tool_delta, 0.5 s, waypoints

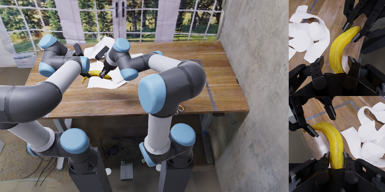R -231 900 939, -44 87 23, 45 0 89, 29. L -325 890 947, 46 87 20, 40 0 -92, 58. Camera 1143, 0 76 65, 100 0 0

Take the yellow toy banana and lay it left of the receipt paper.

R500500500500500500471 L500498512500500500499
